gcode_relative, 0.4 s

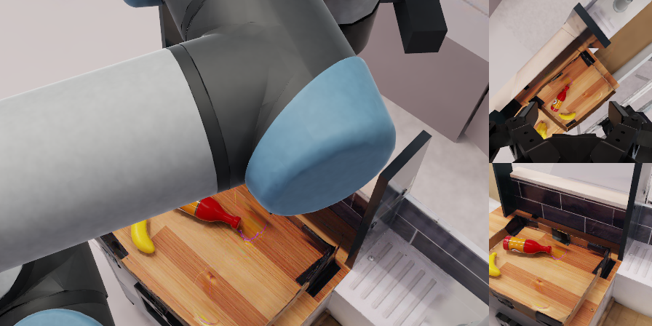R 324 2 316, -4 0 -100, -67 -74 2, 85. Camera 35 -192 852, 34 32 -89, 69 -72 0

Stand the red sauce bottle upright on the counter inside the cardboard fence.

G91 G1 X-8.8 Y22.9 Z-126.9 A2.0 B0.7 C-16.5 S84.9
